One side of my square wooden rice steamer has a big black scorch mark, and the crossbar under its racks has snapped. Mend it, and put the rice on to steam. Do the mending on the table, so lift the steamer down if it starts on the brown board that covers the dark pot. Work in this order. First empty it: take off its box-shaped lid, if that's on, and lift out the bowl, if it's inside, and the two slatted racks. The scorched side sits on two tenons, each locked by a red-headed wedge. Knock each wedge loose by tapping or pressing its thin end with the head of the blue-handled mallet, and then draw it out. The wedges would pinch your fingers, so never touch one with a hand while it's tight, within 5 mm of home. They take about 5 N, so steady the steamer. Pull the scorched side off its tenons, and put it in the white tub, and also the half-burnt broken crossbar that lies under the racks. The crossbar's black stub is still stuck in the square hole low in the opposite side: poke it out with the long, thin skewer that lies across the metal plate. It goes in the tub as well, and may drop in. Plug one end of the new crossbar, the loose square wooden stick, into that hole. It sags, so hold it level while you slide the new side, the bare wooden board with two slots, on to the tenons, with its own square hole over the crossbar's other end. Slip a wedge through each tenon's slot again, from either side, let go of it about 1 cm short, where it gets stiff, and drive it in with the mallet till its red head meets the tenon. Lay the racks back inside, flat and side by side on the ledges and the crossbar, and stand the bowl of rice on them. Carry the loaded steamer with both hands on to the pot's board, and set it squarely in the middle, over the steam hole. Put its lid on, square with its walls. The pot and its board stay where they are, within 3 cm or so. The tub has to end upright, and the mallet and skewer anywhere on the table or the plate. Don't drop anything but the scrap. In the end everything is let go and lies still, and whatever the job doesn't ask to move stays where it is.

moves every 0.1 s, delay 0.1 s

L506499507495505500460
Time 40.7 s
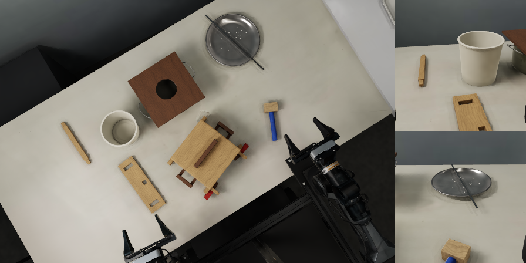C584 R579790285451526583587503550100 L455787211457520588590502543100

L512497514489510500460
L518494520485515501460
L520491522485516501474
L521493524485516501487
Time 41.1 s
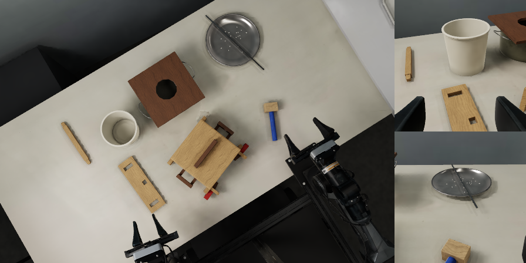C584 R579790285451526583587503550100 L459787215467531589594507533048

L521494525484516501500
L522495526484516501500
L523495527484516501500
L525497528484516500500
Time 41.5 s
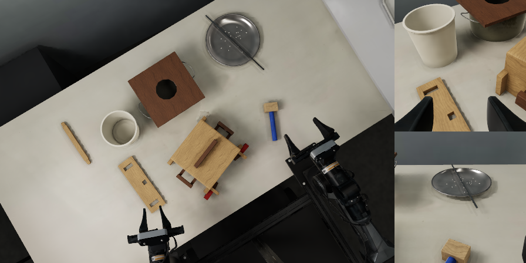C584 R579790285451526583587503550100 L466786223482547586598513513041

L527497529484517500500
L528498530484517501500
L530499531484517501500
L531500532484516501500
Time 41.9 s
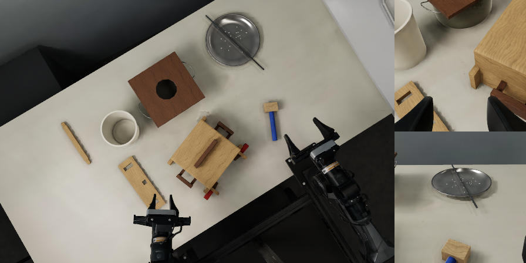C584 R579790285451526583587503550100 L474786232497563577599514492041

L532501532484516501500
L533502531484516501500
L534503531484516501500
L525503521488511500500
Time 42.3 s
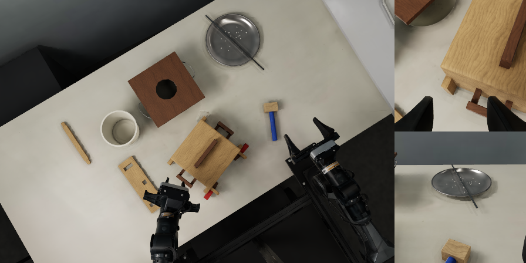C584 R579790285451526583587503550100 L483787243508577563595513472041

L525503520489511500500
L528503523488512501500
L524502519490510501500
L524503518490510501500
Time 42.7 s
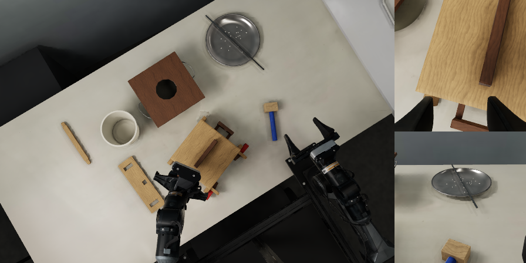C584 R579790285451526583587503550100 L490788251514585550591509459041

L524504518490511500500
L524504519490511500500
L518502512493508500500
L516502509494507500500
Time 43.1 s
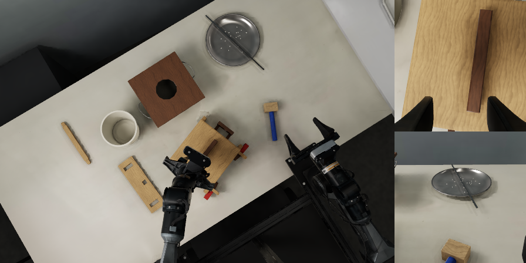C584 R579790285451526583587503550100 L496790257517590539586505449041

L516501508495506500500
L516502509495506500500
L514501507495505499500
L512501506496505499500
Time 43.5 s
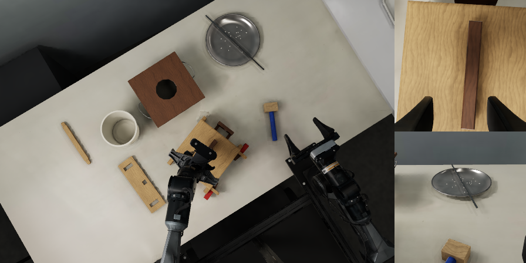C584 R579790285451526583587503550100 L500791260519593533583503444041

L512501505496505499500
L512500505497505499500
L512500505497504499500
L511500504497504499500
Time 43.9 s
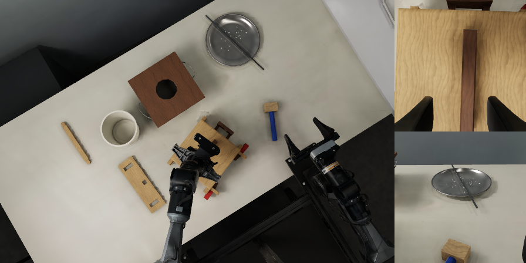C584 R579790285451526583587503550100 L502792262520594529581501441041

L509499502498503499500
L507499500
L506498499
L506499500
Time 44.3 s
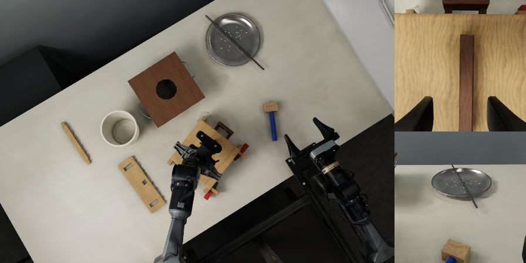C584 R579790285451526583587503550100 L503792263520594527579500439041

L506498500
L506498500
L506498500
L506499499
L506499499
L505499500
L504499500
L503499500
L503499500
L503499500
L503499500
L503499500
L503499499
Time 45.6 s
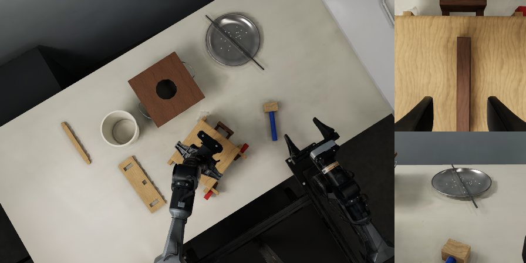C584 R579790285451526583587503550100 L504792263521594526579500439041

L502499499
hold
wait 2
L501512502
L502522504
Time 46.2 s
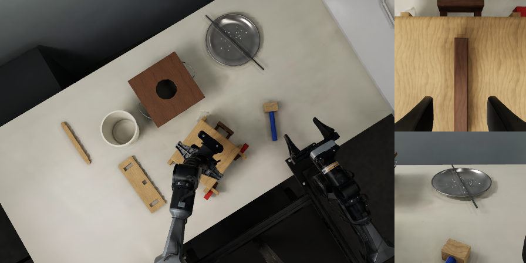C584 R579790285451526583587503550100 L504792263521594526579499438041

L502528504
L502528504
L501521503
L501517502
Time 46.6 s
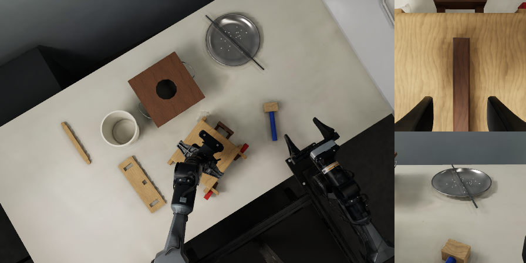C584 R579790285451526583587503550100 L505799264522594525579499438041

L500515501
L500513501
L500512501
L500511500
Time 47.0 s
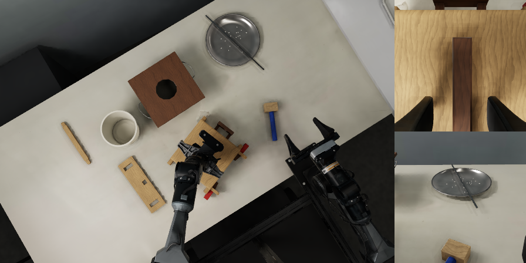C584 R579790285451526583587503550100 L505803264522594526579499438041

L500510500500499500486
L500509500500499500486
L500507500500500500474
L499505499500500500480
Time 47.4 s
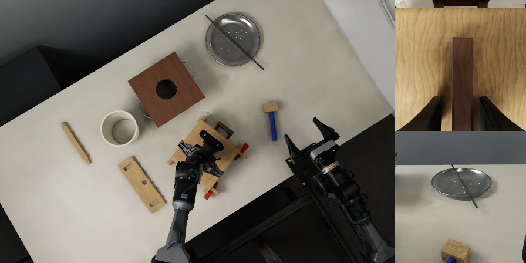C584 R579790285451526583587503550100 L505805265522594526579499438022

L499504499500500500491
L499504499500499500494
L499504499500499500494
L499504499500499500494
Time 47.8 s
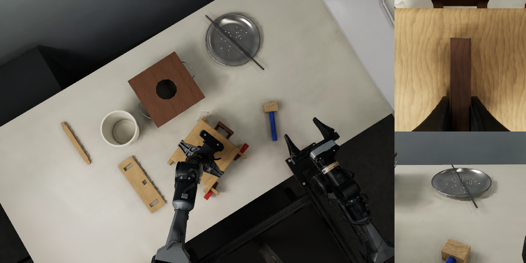C584 R579790285451526583587503550100 L506805264522594526579499438014

L499501499
L499499499
L499499499
hold
hold
L499499499
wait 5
L501491504
L503482509
L502471508
L502464508
L501460506
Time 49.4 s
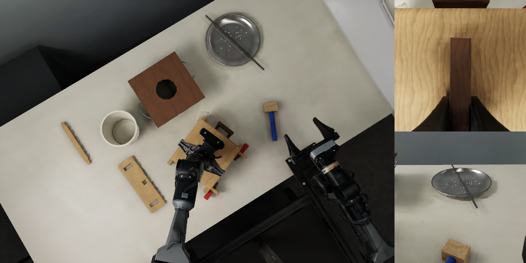C584 R579790285451526583587503550100 L506801265522595524580497440014

L500457505503499500490
L496461509505491501490
L493466513506484502490
L482471518507480503490
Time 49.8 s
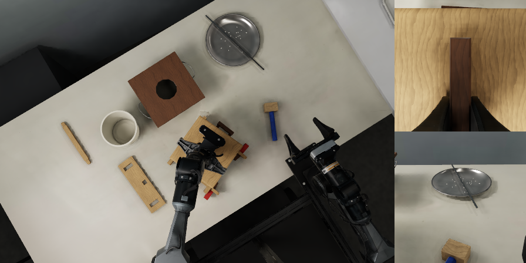C584 R579790285451526583587503550100 L506791266520595525583498445014

L471473522508479504490
L474478519507485503490
L468482515507488502490
L461485513506490502490
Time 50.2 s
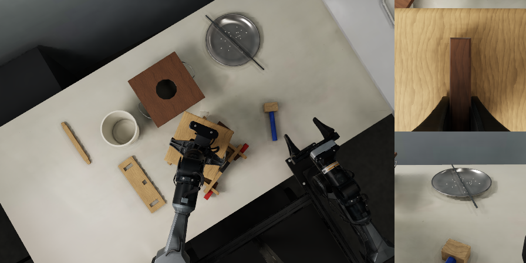C584 R579790285451526583587503550100 L499785270510594532593503463014

L457485513506490502490
L454486510505491501490
L453486507505492501490
L454486505505494500490
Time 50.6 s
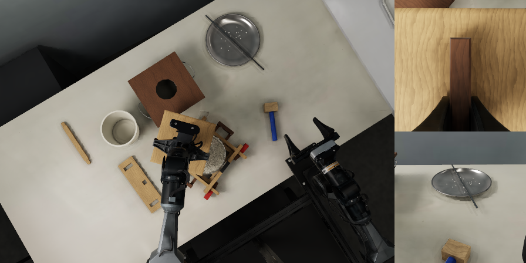C584 R579790285451526583587503550100 L486785272505594534597504475014

L455488501504495500490
L457490497504495499490
L459492495503496498490
R494499500497497497460 L459492493503496498490
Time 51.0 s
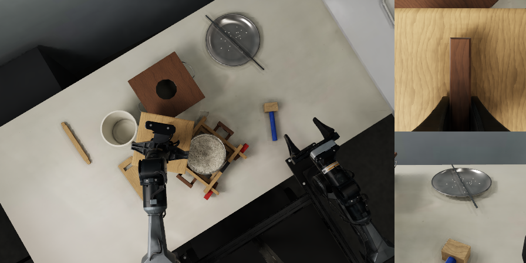C584 R579790285451526583587503550100 L471783271502593536599504484014

R488498499494493493460 L459492492504496498490
R484495499494491492460 L460493490504496498490
R482491500495490491460 L460493488504496498490
R481491501495490490471 L460492487505496498490
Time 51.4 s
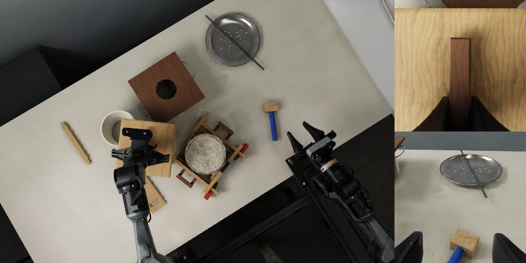C584 R575791284448537577583503555045 L457783267503593536600500491014

R480491502495490490488 L461492487505496498490
R478492502495490490500 L461492486505495498490
R477493502495489490500 L462492484506495498490
R477494502495489490500 L463492482506495498490
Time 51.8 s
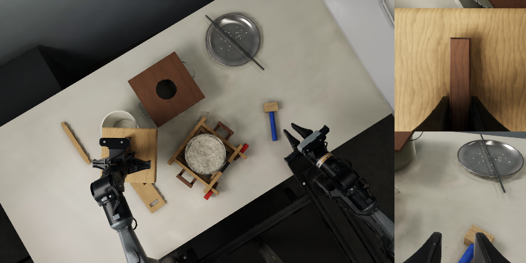C584 R569790284445549568577499564024 L444783262504592538600497498014

R476496501494490489500 L463492481506494498490
R474497501493490489500 L463492480506493499490
R474498501493490490500 L464492480506493499490
R473499501494490490500 L465492479506492499490
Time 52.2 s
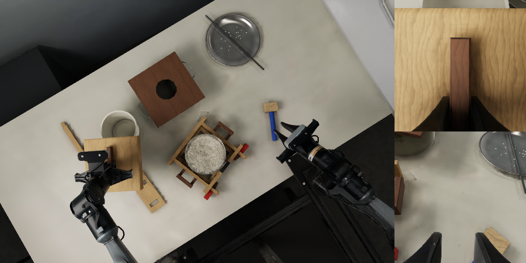C584 R561789285444560557569496573024 L432783254503591542599493508014

R471500500494490489500 L465492478505491500490
R471500499494490489500 L466493477505490500490
R466501500493490488500 L465496478503487500490
R462502500492488486500 L464498478500483501490
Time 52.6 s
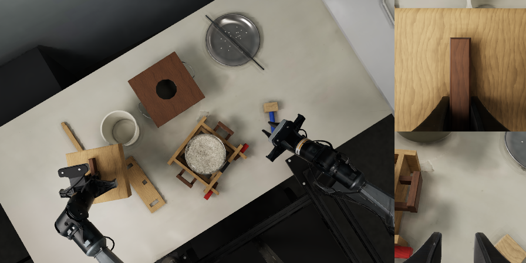C584 R551790284446571545560495580024 L421783245500590544598490520014

R470502499494491489500 L473497486500487501490
R469503498495490489500 L477502492498485502490
R465504496493490488500 L479507496496484503490
R469503497494491490500 L481507498497485503490
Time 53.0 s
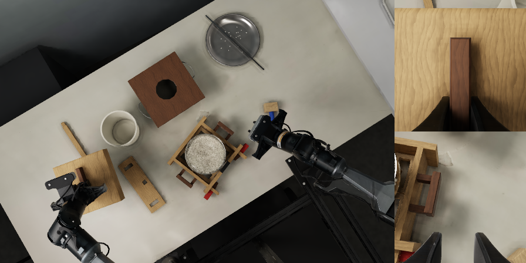C584 R541792284453582533550494586024 L414784240494591541592490537014

R468504496494491489500 L483517494497485503490
R464506495494490488500 L485527489497485502490
R468506495494490489500 L487525489498487502490
R469506495495490489500 L489526486498488502490
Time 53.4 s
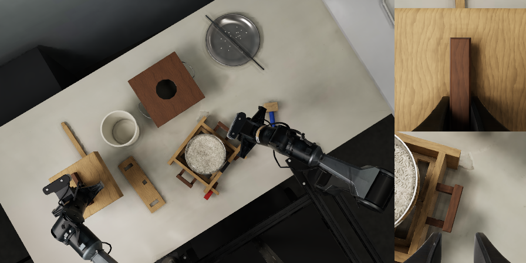C584 R529794283462590522540495591024 L411792236487593534584492553014

R468507494494490489500 L489527484499488503490
R466507494494490489500 L489529481499488503490
R466508493494490489500 L491530482499488504490
R467508493494490488500 L493529484500488505490
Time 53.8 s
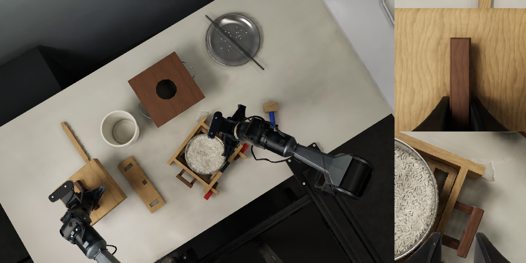C584 R518797282471595512530497595024 L411804230485595527576494565014

R469508493494490489500 L494527486500489506490
R479505494496493492500 L493517492500492505490
R490502495497495496500 L493513497501495505490
R497499497499498498500 L493511501501498505490
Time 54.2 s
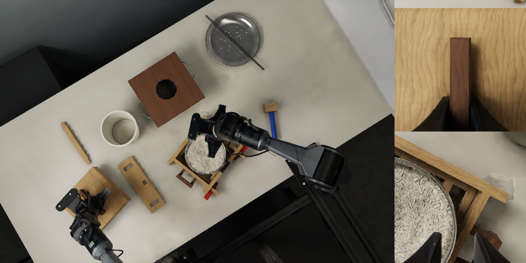C584 R509800281481598505522499598024 L412814224480595523567496574014

R499498498 L495513502501499505490
R499498499 L495512503500500504490
R499498499 L496510502500500504490
R499498499 L496508502501501503490
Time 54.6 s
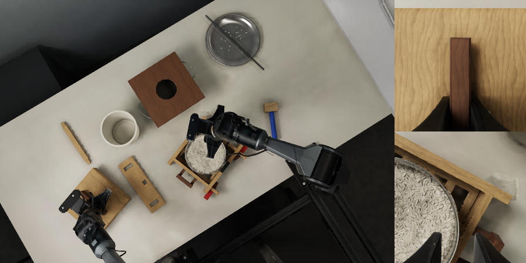C584 R508800280482598504521500598024 L412818223477595522564498577014

R499498499 L497506502501502503490
R499498499 L498507501500502502490
R500498499 L500509499
L501510498
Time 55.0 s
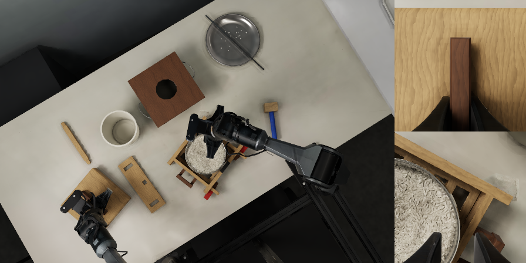C584 R508800280482598504521500598024 L412819223475594523564498577014

L501509498
L501509498
L501509498
L501509498
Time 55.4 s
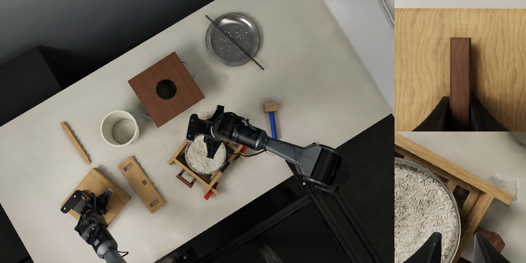C584 R508800280482598504521500598024 L412820223474594523564498577014

L501509498
L501509498
L501508498
L501508498
L501508498
L501508498
L501508498
L501508498
L501508498
R500515501 L501508498499501500527
R500530502 L501508498499501500527
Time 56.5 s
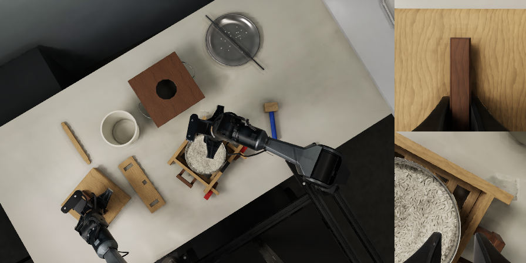C584 R508800280482598504520500598024 L412820223474594524564499577017

R500500500 L500500500500500500519
R500500500 L500500500
R500496500
hold
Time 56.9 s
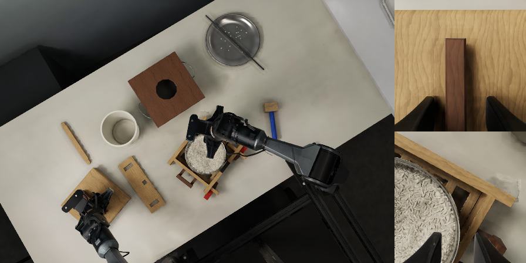C584 R508803280482598504520500598024 L412820224473593524565498576039

R500516500 L499505497498501499500
R501530501500501502500 L499509495497501499500
R500530501 L499509495497501499500
R500524501 L500508496498501498500
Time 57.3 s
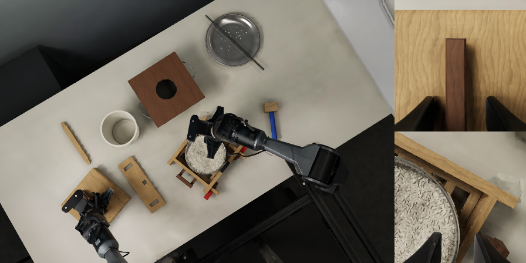C584 R508807280482598504520500598024 L412820224473593524564498576039

R499515501 L500508496498501498500
R499511501 L500499496497501498500
R500510501 L500491495497501498500
R501509500 L501489496498501498500
